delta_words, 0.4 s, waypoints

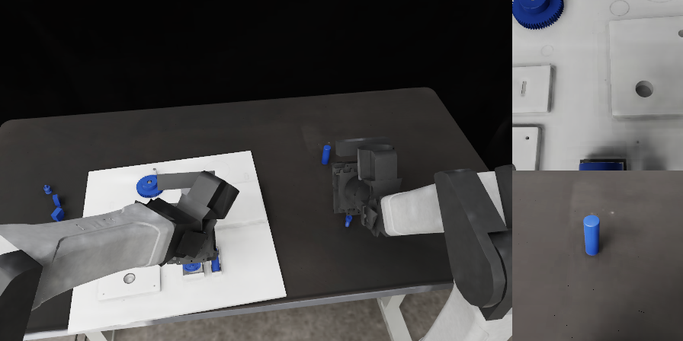R 183 670 543, -11 57 82, 99 1 12, 35. L -124 654 404, -18 76 62, 98 10 17, 30. Camera 707, 0 73 68, 100 1 0

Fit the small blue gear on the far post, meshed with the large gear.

R left 2 down 10 away 6 tipaway 2 open 1 L right 4 down 16 away 1 tipnear 1 close 30
